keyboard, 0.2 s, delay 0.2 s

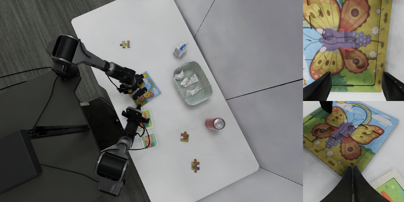R -61 1016 85, 24 60 76, 96 0 -30, 0. L -97 1006 198, 0 100 1, -83 1 -56, 65. Camera 1032, 1 99 12, 100 -1 0

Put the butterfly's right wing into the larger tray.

L> a6 f1 w26 q16 j1 z5
